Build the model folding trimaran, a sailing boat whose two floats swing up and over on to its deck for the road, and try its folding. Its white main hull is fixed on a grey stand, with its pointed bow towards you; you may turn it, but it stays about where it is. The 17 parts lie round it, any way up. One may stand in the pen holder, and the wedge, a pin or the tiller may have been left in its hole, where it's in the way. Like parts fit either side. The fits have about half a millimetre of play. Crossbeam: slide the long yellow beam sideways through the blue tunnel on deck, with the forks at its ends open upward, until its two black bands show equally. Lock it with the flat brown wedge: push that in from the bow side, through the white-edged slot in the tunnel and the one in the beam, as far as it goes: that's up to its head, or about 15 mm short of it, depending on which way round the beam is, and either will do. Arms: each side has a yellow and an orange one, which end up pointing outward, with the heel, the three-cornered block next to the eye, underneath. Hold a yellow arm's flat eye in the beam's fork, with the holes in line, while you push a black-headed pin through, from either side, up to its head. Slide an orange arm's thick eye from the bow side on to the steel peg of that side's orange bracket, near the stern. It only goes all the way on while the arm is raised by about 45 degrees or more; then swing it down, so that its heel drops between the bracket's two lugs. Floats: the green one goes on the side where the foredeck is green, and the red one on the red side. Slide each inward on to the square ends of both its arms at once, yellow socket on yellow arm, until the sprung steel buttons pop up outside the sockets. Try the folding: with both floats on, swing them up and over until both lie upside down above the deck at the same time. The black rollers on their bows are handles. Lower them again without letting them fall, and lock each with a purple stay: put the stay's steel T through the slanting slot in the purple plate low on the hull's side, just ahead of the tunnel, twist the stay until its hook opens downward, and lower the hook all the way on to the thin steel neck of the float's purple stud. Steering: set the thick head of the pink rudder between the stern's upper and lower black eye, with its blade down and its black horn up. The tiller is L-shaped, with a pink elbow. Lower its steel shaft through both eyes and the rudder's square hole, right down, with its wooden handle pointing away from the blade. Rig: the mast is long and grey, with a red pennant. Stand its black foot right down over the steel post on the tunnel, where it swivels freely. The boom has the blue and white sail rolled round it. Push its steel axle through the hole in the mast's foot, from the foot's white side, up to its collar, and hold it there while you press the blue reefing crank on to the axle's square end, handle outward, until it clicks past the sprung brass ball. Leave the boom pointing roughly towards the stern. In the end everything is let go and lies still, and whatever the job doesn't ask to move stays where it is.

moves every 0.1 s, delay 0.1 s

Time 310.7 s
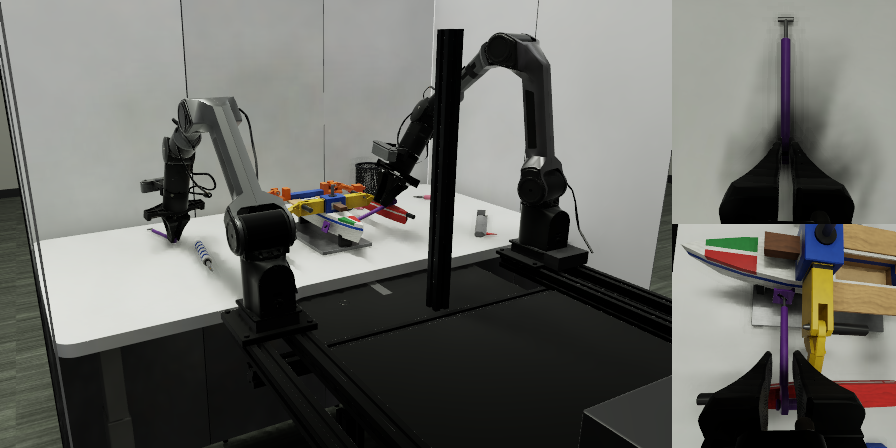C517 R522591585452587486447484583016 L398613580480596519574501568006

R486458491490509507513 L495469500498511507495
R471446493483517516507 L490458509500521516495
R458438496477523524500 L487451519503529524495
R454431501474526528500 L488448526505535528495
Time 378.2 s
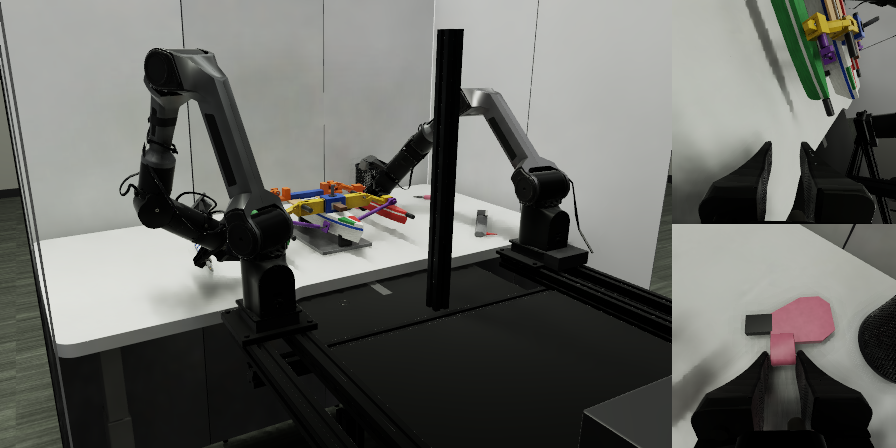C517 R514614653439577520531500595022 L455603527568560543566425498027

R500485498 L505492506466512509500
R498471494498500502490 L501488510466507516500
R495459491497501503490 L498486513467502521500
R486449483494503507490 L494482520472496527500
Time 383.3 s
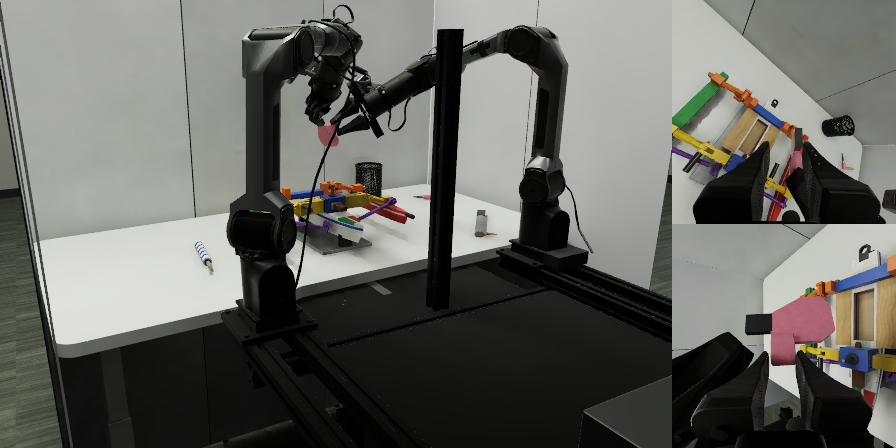C517 R495548585414550494547584529022 L484543582475571566545448573027

L501496501
L500496501
L500496501
L500496501
L500496501
L500496501
L500497501
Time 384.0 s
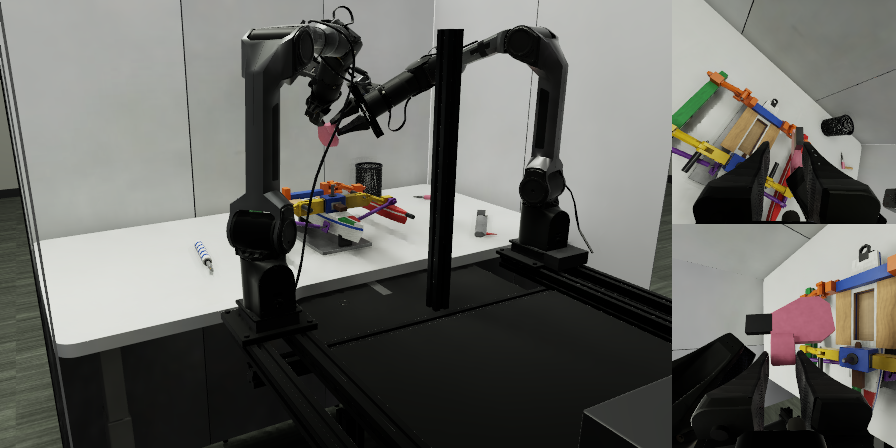C517 R495548585414550494547584529022 L485542582476571567545447572027

L500498501
L501494502
L502490502
L502491502
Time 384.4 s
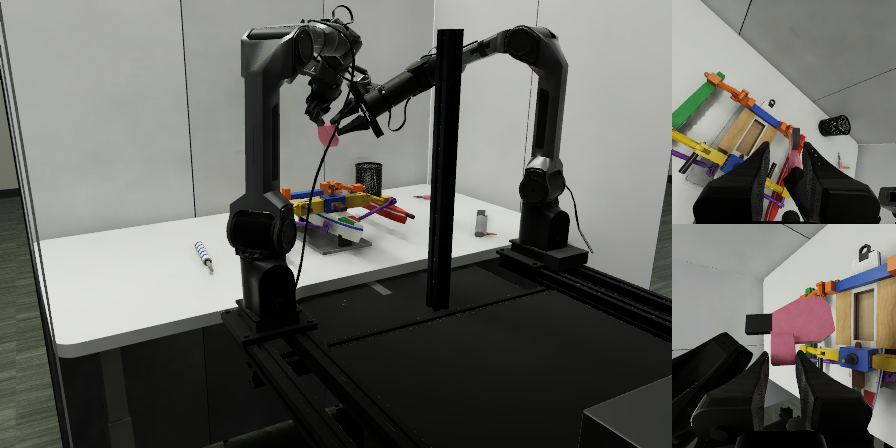C517 R495548585414550494547584529022 L485540583476569568545445571027

L501497500
L501503499497500501500
L501504499497500501500
L502504499497500501500
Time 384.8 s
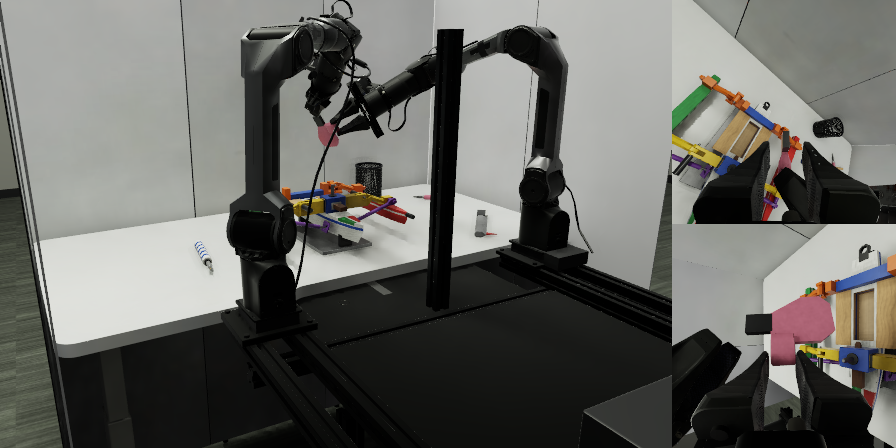C517 R495548585414550494547584529022 L485538584476568569545444570027

L502505499497500501500
L502506499497500501500
L502506499497501501500
L502506499497501501500
L502506499497500501500
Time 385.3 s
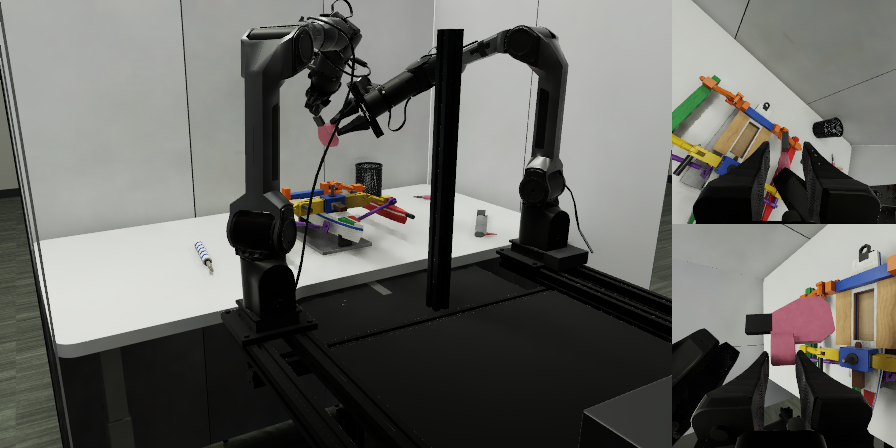C517 R495548585414550494547584529022 L485537584476568569545445570027

L502506499497500500500
L502506499
L502506499
L502506499
L502506499
L502506499
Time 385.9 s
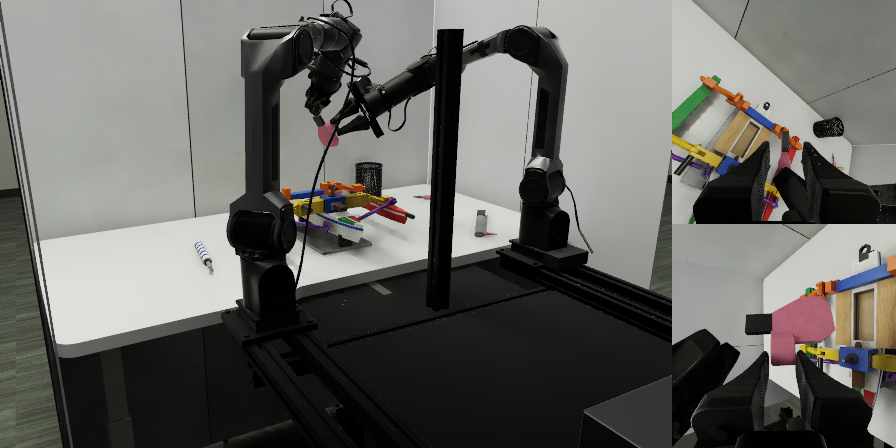C517 R495548585414550494547584529022 L485538583476569569545445570027

L501504499
L501502500
hold
hold
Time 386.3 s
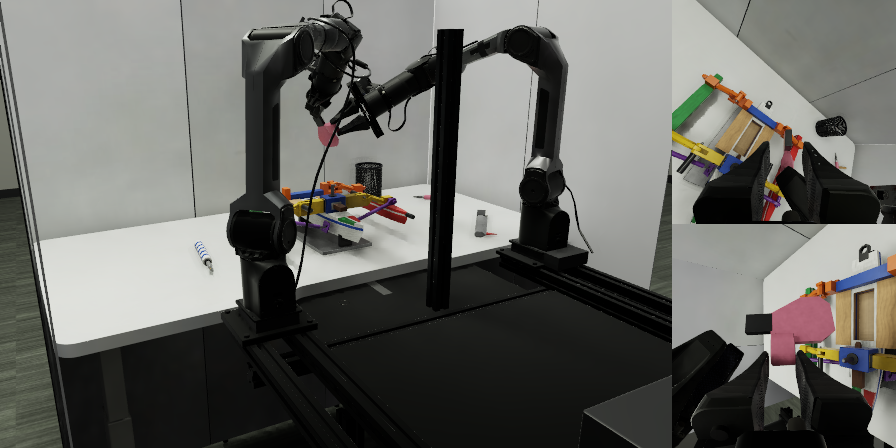C517 R495548585414550494547584529022 L485538583476570568545446571027

L500504503
L499507507499501501500
L498509511499502502500
L497509514
L498507513500502501500
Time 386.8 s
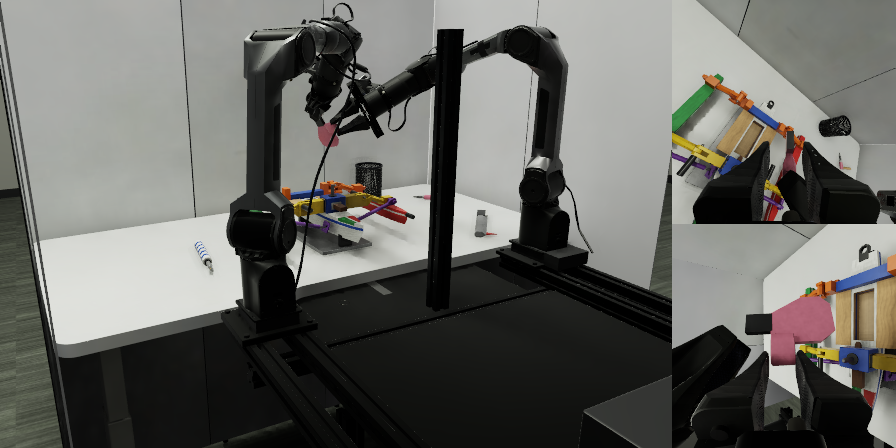C517 R495548585414550494547584529022 L484542585475571566547449572027

L499505512
L499504510
L499504510
L499503509
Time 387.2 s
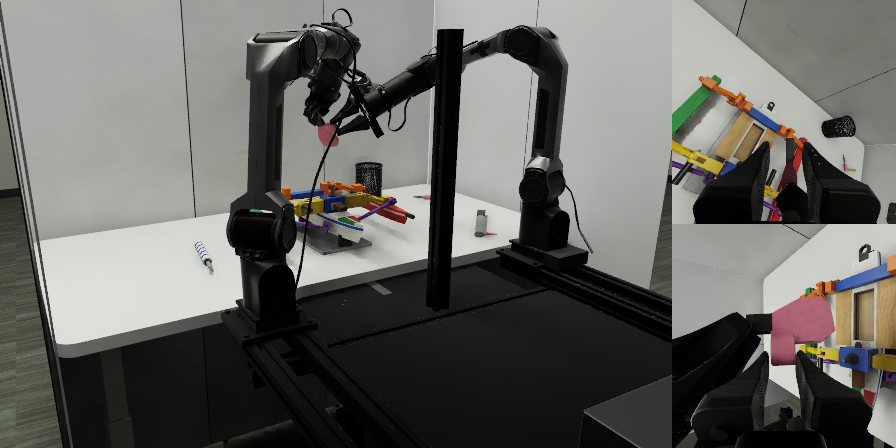C517 R495548585414550494547584529022 L484544588475571566547450572027

L499503509
L498503509
L499502508
L500500506
